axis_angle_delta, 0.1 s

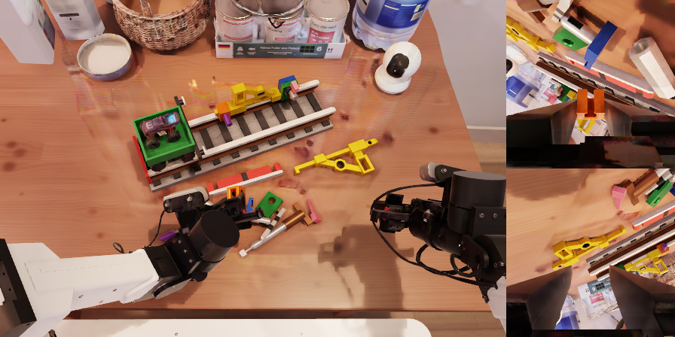R 260 -244 136, 56 32 -76, -5 93 36, 36. L 291 14 74, 80 -32 -50, -1 84 -54, 26. Camera 3 -4 784, 45 -2 -90, 2 -100 3

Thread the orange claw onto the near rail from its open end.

right position: 0.9 3.1 -0.2; rotation: 0.58 0.39 0.71 7.3; gripper: 3.6
left position: 0.4 0.1 0.8; rotation: -0.56 -0.74 -0.37 6.1; gripper: 1.3
